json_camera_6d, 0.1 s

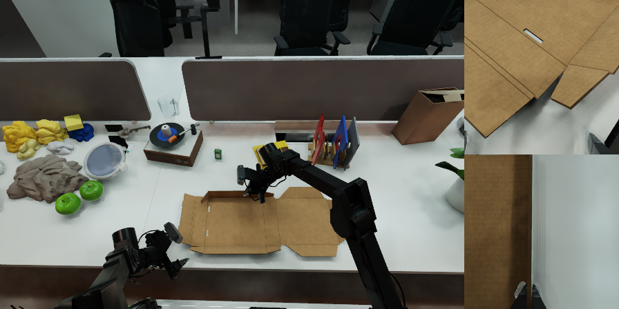R 57 143 910, -57 55 60, 0 -74 68, 3. L -173 312 785, 58 12 80, 64 55 -54, 81. Camera 819, -2 -66 -75
{"right": {"position": [0.057, 0.143, 0.910], "rotation": [-0.818, -0.392, -0.421, 0.005, -0.736, 0.677], "gripper": 0.003}, "left": {"position": [-0.173, 0.312, 0.785], "rotation": [0.505, -0.829, -0.241, 0.638, 0.547, -0.542], "gripper": 0.081}}

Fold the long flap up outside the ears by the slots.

{"right": {"position": [0.059, 0.144, 0.912], "rotation": [-0.826, -0.389, -0.407, 0.009, -0.732, 0.681], "gripper": 0.000}, "left": {"position": [-0.166, 0.301, 0.790], "rotation": [0.518, -0.805, -0.289, 0.625, 0.587, -0.514], "gripper": 0.082}}
